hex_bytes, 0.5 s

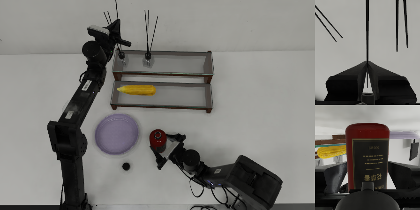R -15 840 275, -75 19 64, -65 0 -76, 69. L -163 554 661, 35 -24 91, -94 -5 35, 2. Camera 906, -2 88 47, 100 2 0

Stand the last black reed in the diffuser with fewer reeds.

800800800800800800ADB8C37F87CD80682F80EFFF
